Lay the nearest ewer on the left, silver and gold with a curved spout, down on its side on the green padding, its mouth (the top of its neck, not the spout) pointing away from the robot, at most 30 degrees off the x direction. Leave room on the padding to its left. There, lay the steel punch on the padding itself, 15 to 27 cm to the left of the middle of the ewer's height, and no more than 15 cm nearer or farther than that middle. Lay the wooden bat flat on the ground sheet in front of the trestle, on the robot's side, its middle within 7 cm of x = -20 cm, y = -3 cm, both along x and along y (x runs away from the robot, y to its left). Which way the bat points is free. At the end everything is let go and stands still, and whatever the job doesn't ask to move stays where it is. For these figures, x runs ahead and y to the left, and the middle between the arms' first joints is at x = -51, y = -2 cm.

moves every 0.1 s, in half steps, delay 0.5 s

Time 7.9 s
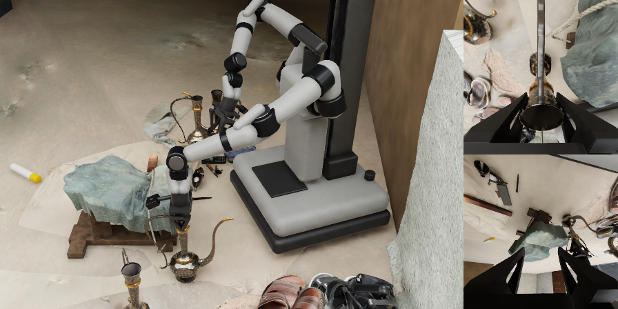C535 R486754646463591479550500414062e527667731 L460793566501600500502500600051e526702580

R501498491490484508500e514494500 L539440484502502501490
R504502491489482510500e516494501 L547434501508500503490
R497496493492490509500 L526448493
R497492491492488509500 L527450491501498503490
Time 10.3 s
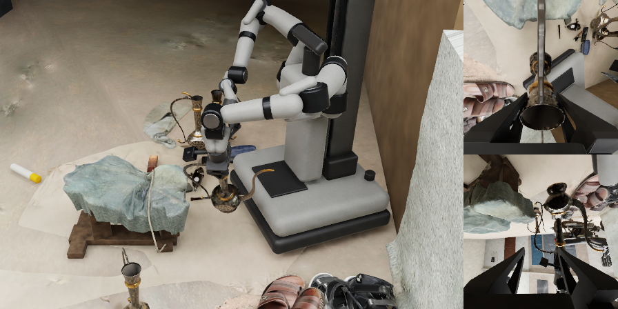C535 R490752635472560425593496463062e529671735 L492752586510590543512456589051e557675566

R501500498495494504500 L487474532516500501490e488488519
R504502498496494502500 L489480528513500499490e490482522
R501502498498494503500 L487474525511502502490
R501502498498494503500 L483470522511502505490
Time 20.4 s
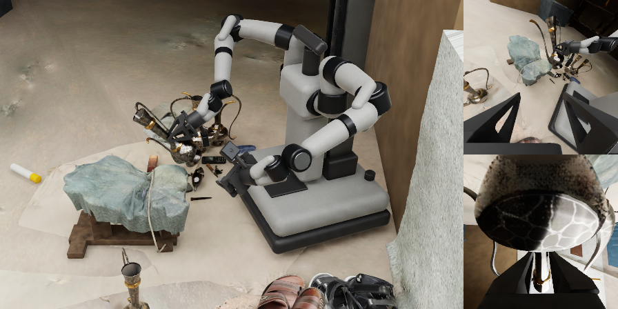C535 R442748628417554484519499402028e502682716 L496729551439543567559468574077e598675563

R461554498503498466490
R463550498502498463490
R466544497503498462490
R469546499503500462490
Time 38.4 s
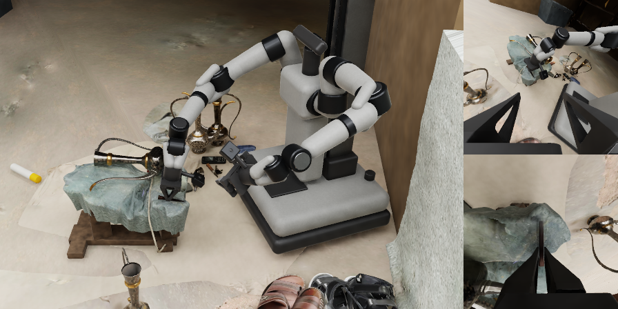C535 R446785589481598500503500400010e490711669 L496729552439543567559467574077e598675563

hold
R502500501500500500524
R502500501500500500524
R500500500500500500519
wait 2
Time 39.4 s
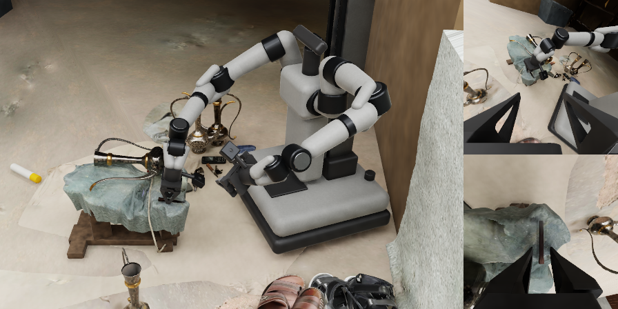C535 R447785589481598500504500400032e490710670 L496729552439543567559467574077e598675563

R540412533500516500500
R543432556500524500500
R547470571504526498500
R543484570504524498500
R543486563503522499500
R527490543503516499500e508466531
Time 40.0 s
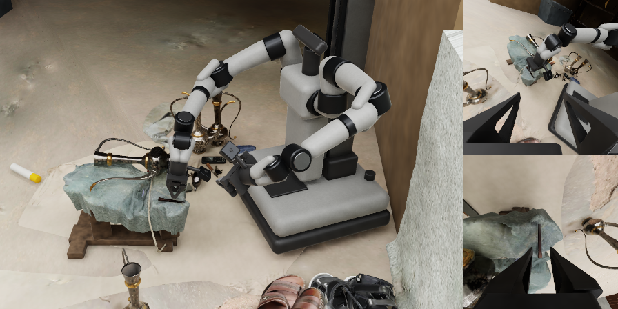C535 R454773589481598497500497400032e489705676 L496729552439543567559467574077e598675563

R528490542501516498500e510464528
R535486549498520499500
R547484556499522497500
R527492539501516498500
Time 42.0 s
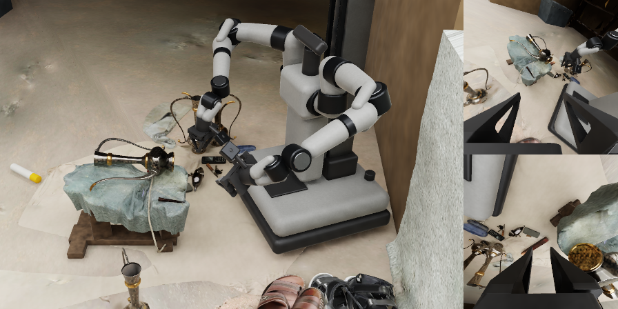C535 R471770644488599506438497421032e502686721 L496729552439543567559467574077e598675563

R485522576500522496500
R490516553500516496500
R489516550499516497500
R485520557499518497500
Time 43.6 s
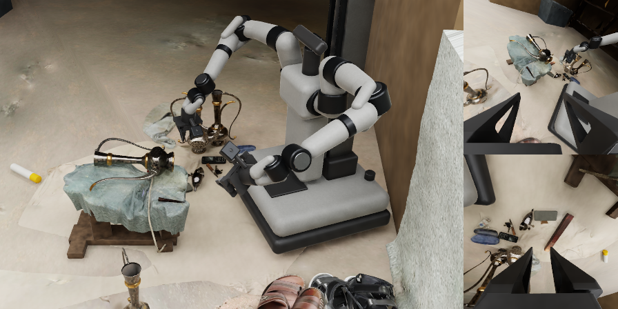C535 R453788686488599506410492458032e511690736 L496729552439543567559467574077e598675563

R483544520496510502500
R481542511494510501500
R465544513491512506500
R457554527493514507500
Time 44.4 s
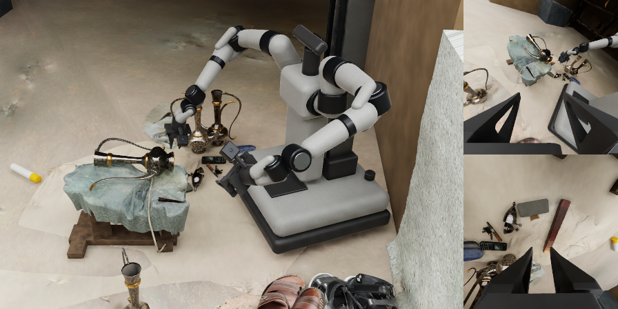C535 R437803695477597501406478474032e506701735 L496729552439543567559467574077e598675563

R484546518496508502500
R489538510494506501500
R479530503493506503500
R477526509495508504500
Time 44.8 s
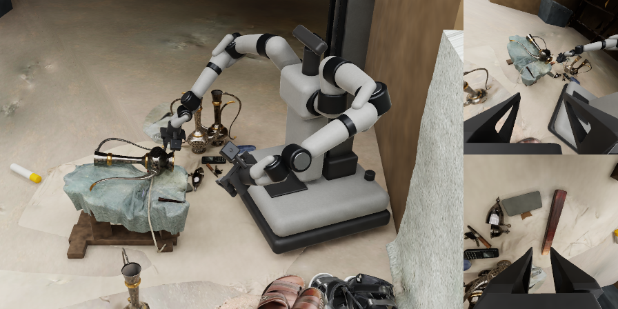C535 R430811700473596500405473482032e504708734 L496729552439543567559467574077e598675563

R487524509496506502500
R495524504497504501500
R492516502497504501500
R492512502
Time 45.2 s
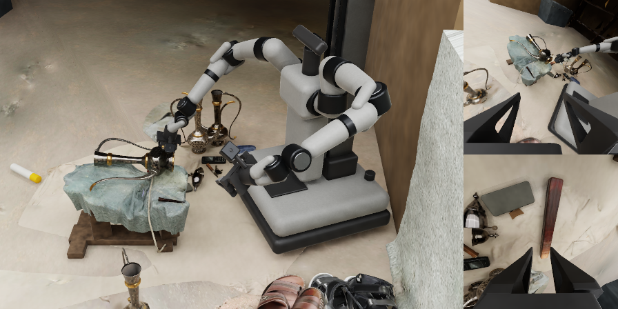C535 R426819704470595499405470488032e502714732 L496729552439543567559467574077e598675563

R492510502497502501500
R494512501
R496510502499502502500
R496510502
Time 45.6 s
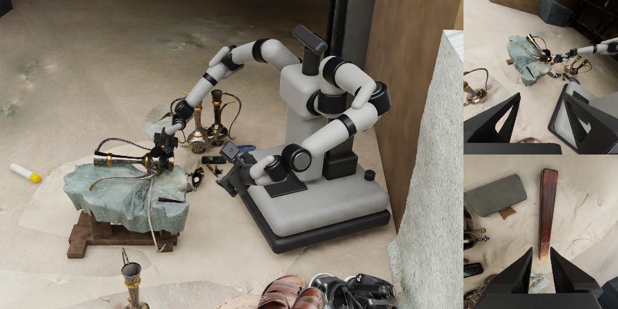C535 R423823706468595499406468492032e501718730 L496729552439543567559467574077e598675563

R496508502499502502500
R496504502
hold
hold
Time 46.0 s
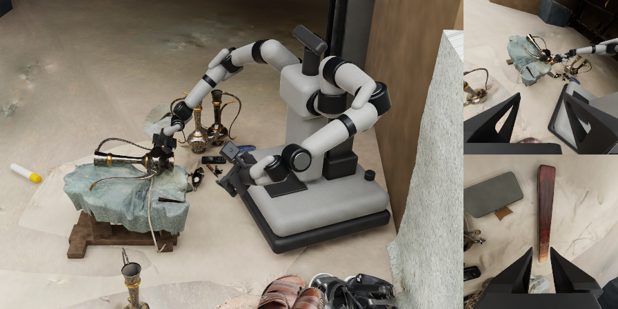C535 R422824707467594498406467494032e501720730 L496729552439543567559467574077e598675563

hold
hold
hold
R488530500500500500537
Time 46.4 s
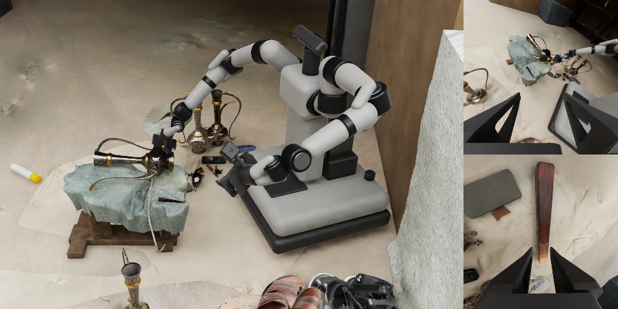C535 R421825707466594498406466495032e500722729 L496729552439543567559467574077e598675563

R477556502500500500537
R487562499499500497523
R494562491499500494504
R488556492
R489548495
R500536493
R502532494
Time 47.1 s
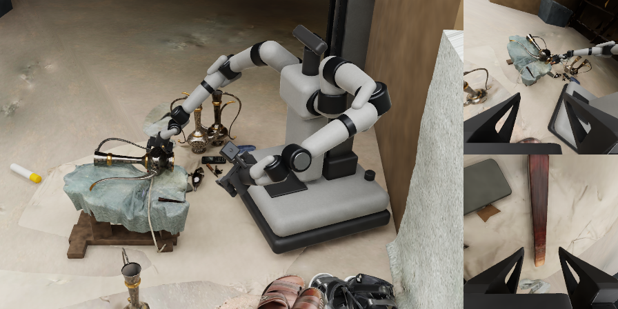C535 R416832709465594499407465496068e499728724 L496729552439543567559467574077e598675563

R495526497
R497524498
R502524494
R503520492
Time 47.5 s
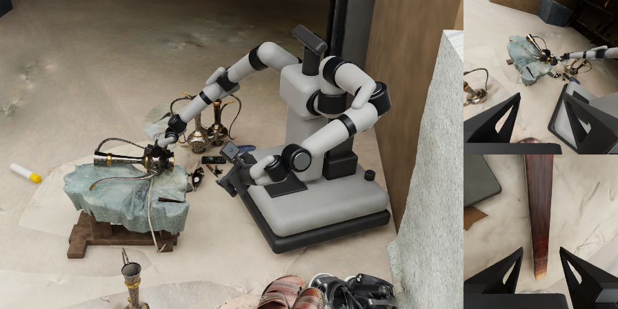C535 R413841708465594498406465496068e497736717 L496729552439543567559467574077e598675563

R502516497
R502514497
R504514498
R505516496
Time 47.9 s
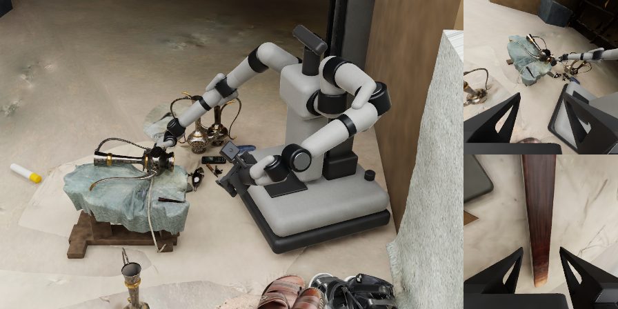C535 R411845708465594498406465496068e496740711 L496729552439543567559467574077e598675563

R504514498
R507510497
R508508498
R504504500
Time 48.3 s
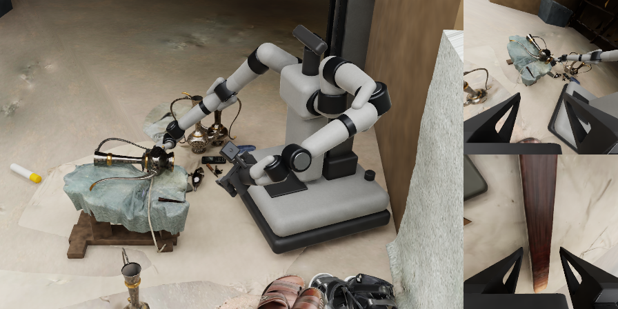C535 R410847708465594498407465496068e495743708 L496729552439543567559467574077e598675563

R504502500
R504502500
hold
hold
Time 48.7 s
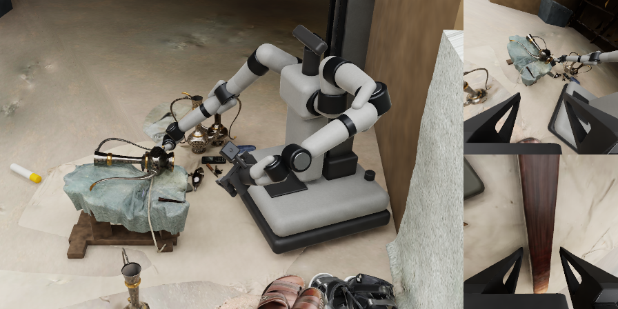C535 R410848708465594498406465496068e496745707 L496729552439543567559467574077e598675563

hold
hold
R500500500500502500460
R500500500500502500460
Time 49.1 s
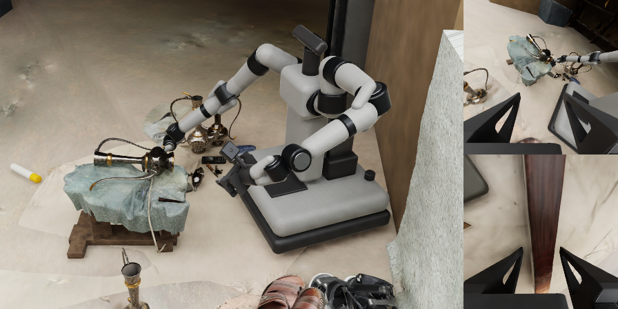C535 R411849708466594498406466495068e496745707 L496729552439543567559467574077e598675563

R500500500500502500460
R499500502500500500460
R500498500500500500460
R500500500502500501460
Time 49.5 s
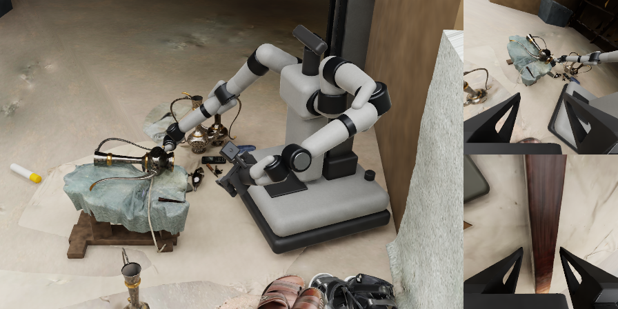C535 R411849708466594498406466496054e496745707 L496729552439543567559467574077e598675563

R492466490498498503490
R498454499499500502490
R487414509
R491394511503502507490
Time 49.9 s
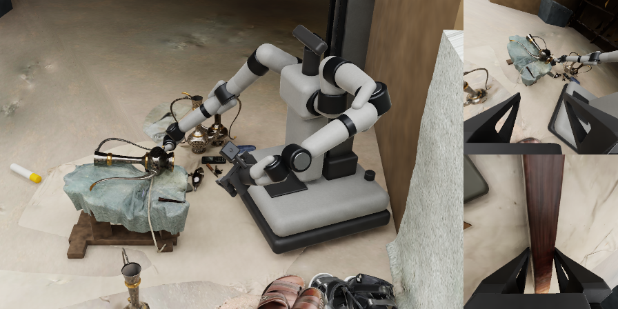C535 R411849708467594498406466496044e495744707 L496729552439543567559467574077e598675563

R503390509502500508490e514410585
R528424501500498507490e522432573
R553460499
R557482501
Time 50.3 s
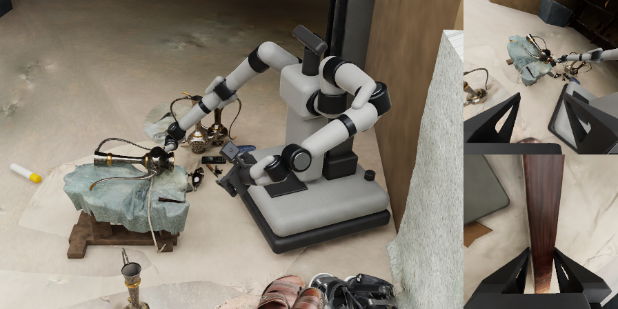C535 R415845704470595496405470495044e495736711 L496729552439543567559467574077e598675563

R555484495501498503490
R550476489501496506490
R553478489
R532486494
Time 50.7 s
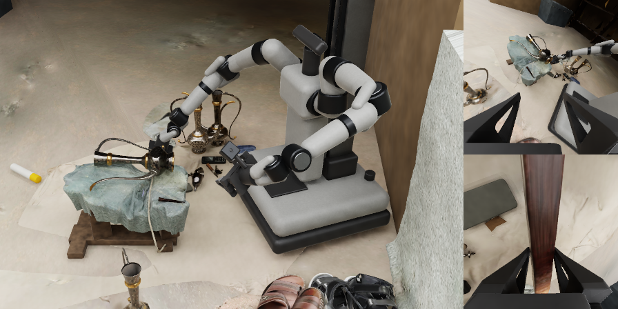C535 R421830702467594496406467493044e498723724 L496729552439543567559467574077e598675563

R535488494500500504490
R546484491500498504490
R566486486
R538490493
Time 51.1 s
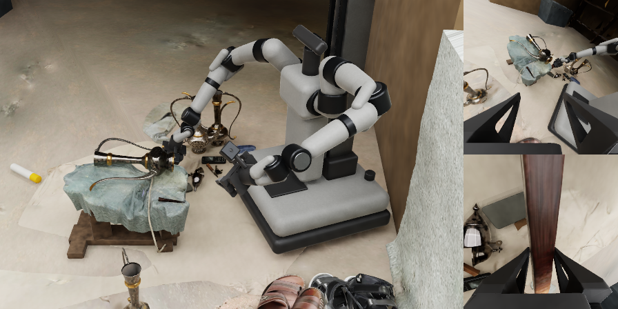C535 R435829700468595496406468491044e501717730 L496729552439543567559467574077e598675563

R533488490501498503490
R540484483
R559490471501496503490
R555498462501498498490
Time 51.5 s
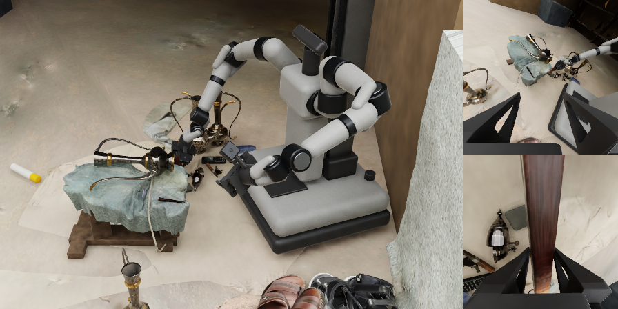C535 R447828697469595495406468489044e504714733 L496729552439543567559467574077e598675563

R544498454499498497490
R532496450
R532500435499498497490
R532506432502498494490
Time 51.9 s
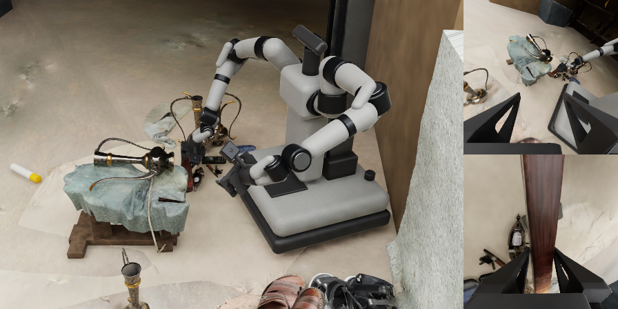C535 R457827693468595495406468487044e505712734 L496729552439543567559467574077e598675563

R532508425500498493490
R521502449
R518502450498498496490
R521504445500498496490
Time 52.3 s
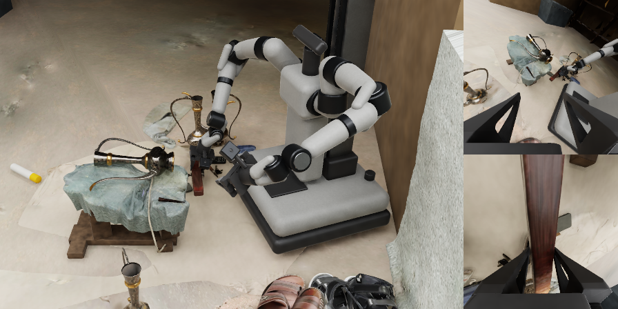C535 R464827685471596497405471487044e504715732 L496729552439543567559467574077e598675563

R527506429500498493490
R522504443498498496490
R520504451499498497490e494532480
R522506450502500494490
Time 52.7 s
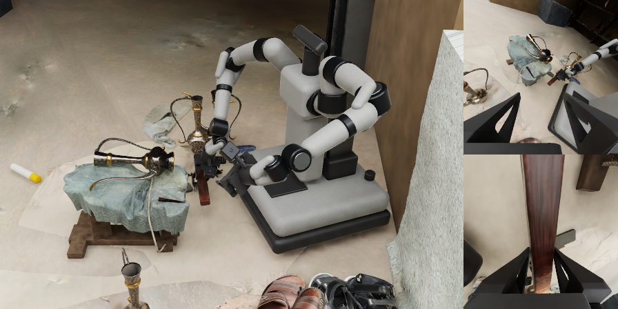C535 R470828674475597496404475486044e501720727 L496729552439543567559467574077e598675563

R529508433500498493490
R524504444499496494490
R522504450499498494490
R524506449502500494490
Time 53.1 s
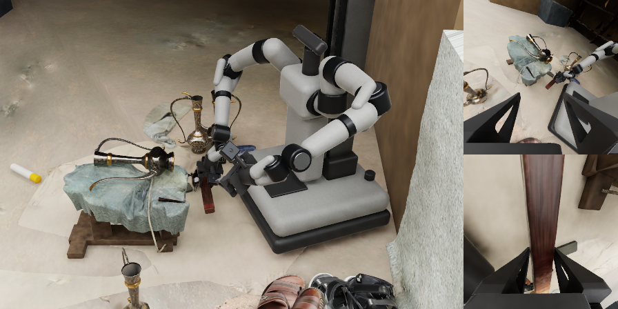C535 R474829664479598497404478485044e499725722 L496729552439543567559467574077e598675563

R529508436503500492490
R527504444498498492490
R524508449499498494490
R522516447500500496490
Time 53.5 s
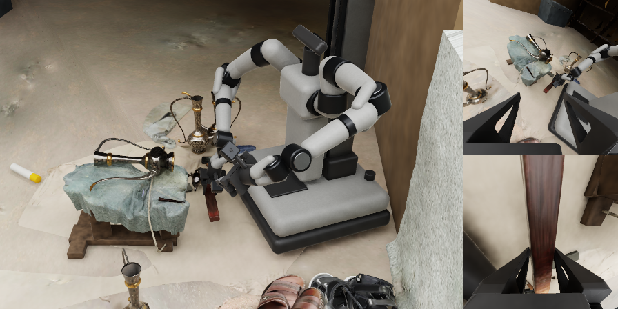C535 R478830653482598496403482484044e497732715 L496729552439543567559467574077e598675563

R528520437502500494490
R536522426497496493490
R527526439
R515524455
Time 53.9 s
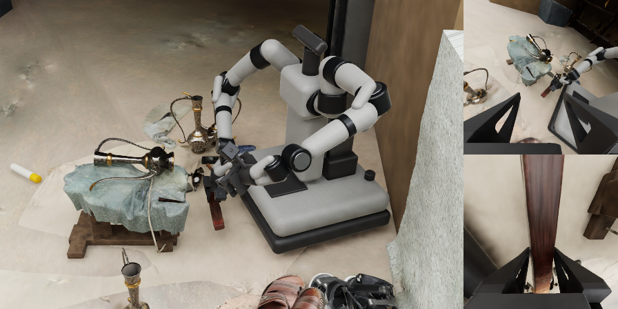C535 R482832643486599497402486483044e496738707 L496729552439543567559467574077e598675563

R508514472
R504512479
R501516484
R501520484
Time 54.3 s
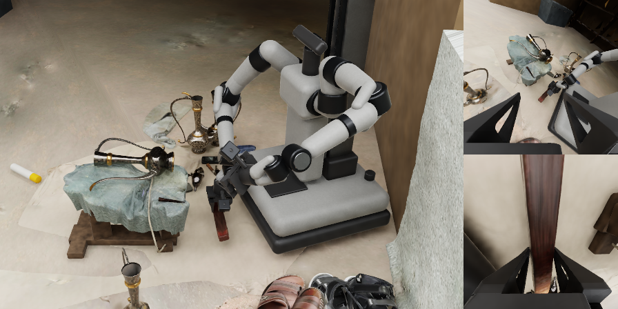C535 R488838631490599498402490483044e497743699 L496729552439543567559467574077e598675563

R503512485
R503508485
R500508488
R500510493
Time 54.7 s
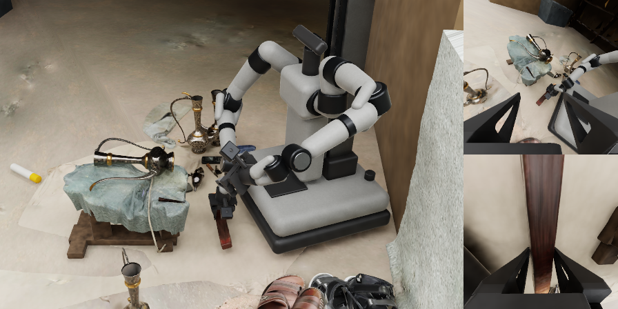C535 R489841628490599499402490483044e499747694 L496729552439543567559467574077e598675563

R499506494
R500504493
R499506490
R501508491
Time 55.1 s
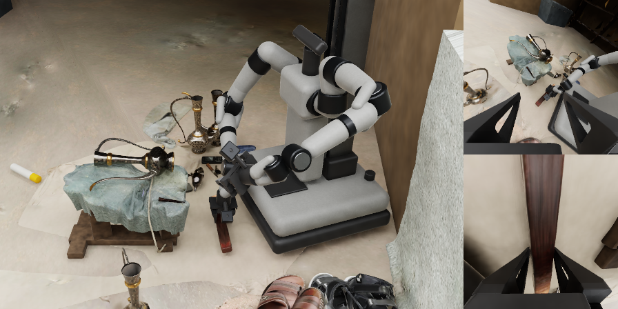C535 R490844627490599499402490483044e500749692 L496729552439543567559467574077e598675563

R503508492
R502504494
R500500493
R500498493
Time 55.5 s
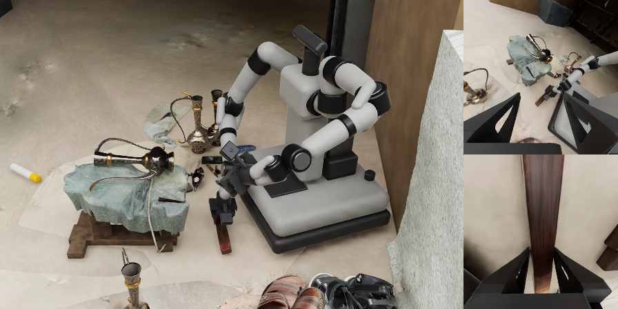C535 R489846627490599499402490483044e500750691 L496729552439543567559467574077e598675563

R498498492
R500498493
R500496493
R499498497
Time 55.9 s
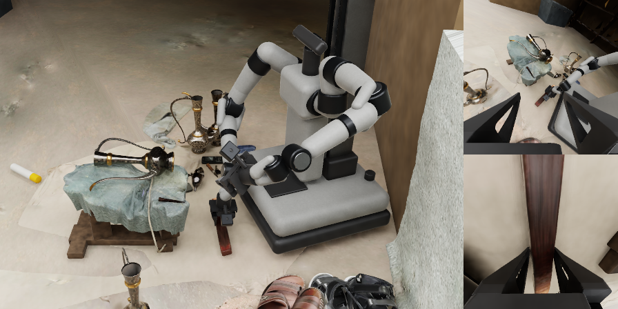C535 R490847627490600499402490483044e500750691 L496729552439543567559467574077e598675563

R498498496
R499498497
hold
hold
hold
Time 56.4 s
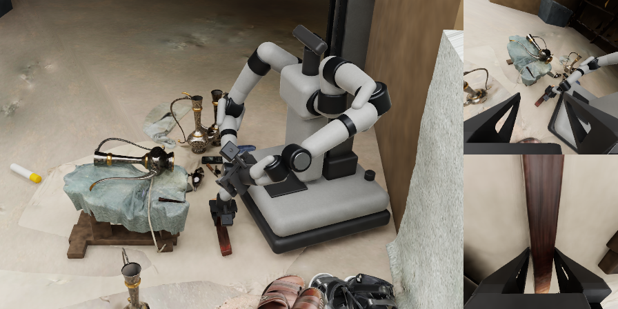C535 R490847626490599498402490483044e500750691 L496729552439543567559467574077e598675563

hold
R498500499501500498526
R500500500501500498526
R498500499500500500523
R501504506500502500505
R501504506
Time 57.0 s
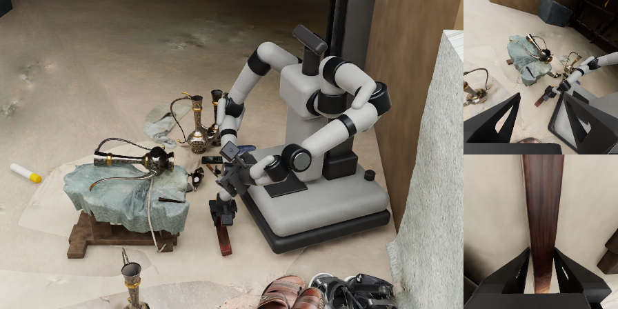C535 R490847626490599498402490483044e500750691 L496729552439543567559467574077e598675563

R503504502
hold
R503462502
R508426503
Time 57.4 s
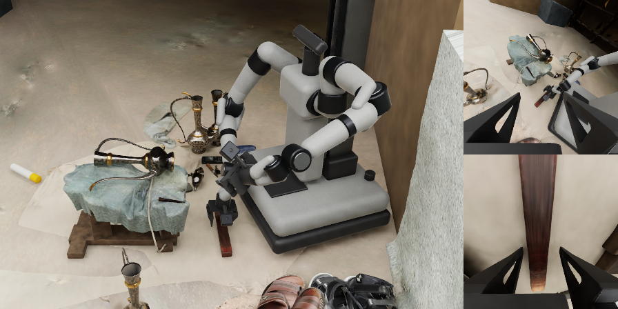C535 R489846625490599498402490483068e500750690 L496729552439543567559467574077e598675563

R502404501
R494406506
R495410511
R498410511
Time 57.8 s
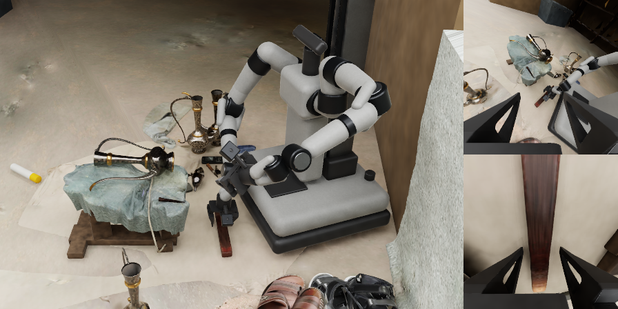C535 R491845625491600497402490482068e499749691 L496729552439543567559467574077e598675563

R496408507e479454510
R496408507e480454506
R492444505
R494482506
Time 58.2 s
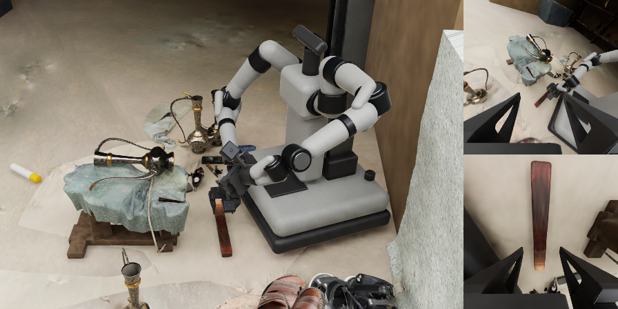C535 R492825624491600496402490482068e496743695 L496729552439543567559467574077e598675563

R502504511
R503504509
R502504508
R502504508
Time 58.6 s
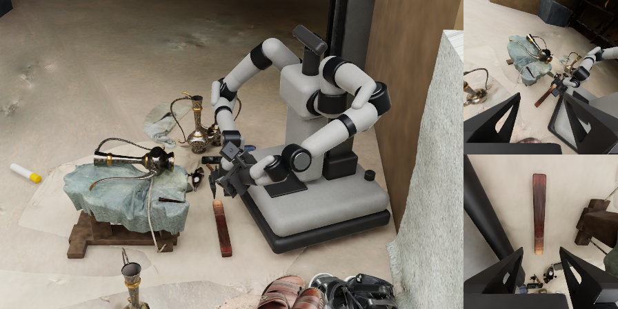C535 R492810624490599496402490483068e493737697 L496729552439543567559467574077e598675563

R501502506
hold
hold
hold
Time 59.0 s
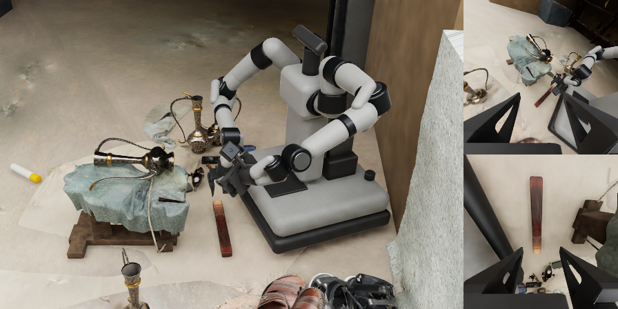C535 R491809624490599496402489483068e493736697 L496729552439543567559467574077e598675563

hold
hold
hold
hold
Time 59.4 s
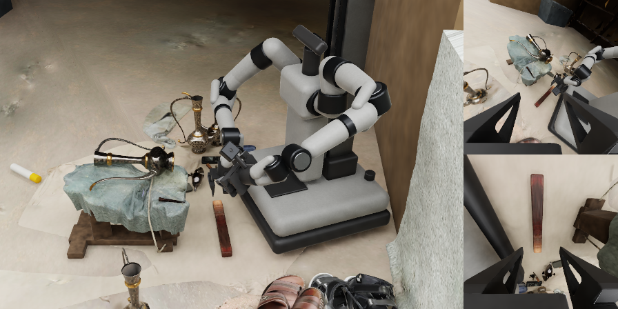C535 R491809625490599497402490483068e493736697 L496729552439543567559467574077e598675563

hold
hold
hold
hold
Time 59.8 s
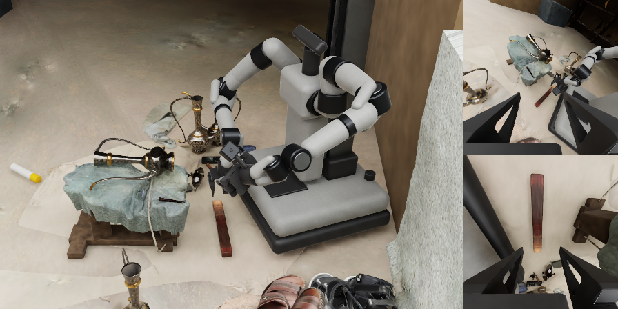C535 R491809625490599497402490483068e493736697 L496729552439543567559467574077e598675563

hold
hold
hold
hold
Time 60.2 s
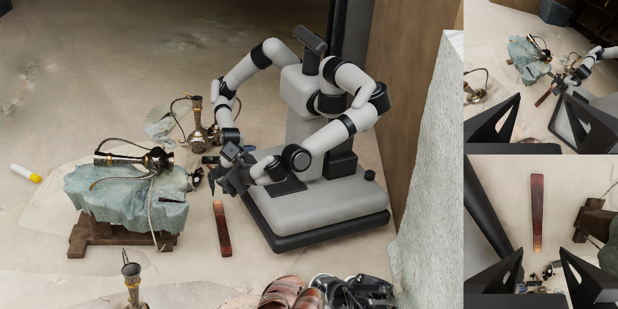C535 R491809625490599497402490483068e493736697 L496729552439543567559467574077e598675563

done
